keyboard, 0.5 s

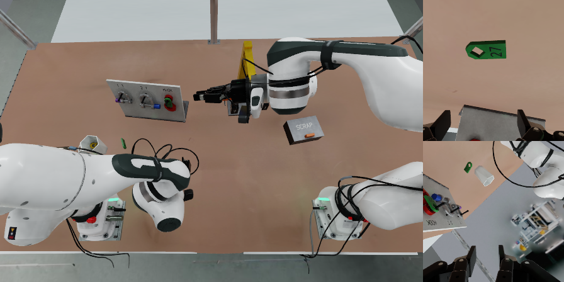R -50 557 376, -97 24 5, -20 -65 -74, 34. L -181 852 225, -16 68 72, -96 6 -27, 87. Camera 935, -1 93 36, 100 1 0

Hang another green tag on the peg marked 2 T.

L> d6 f14 s31 k8 q3 l1
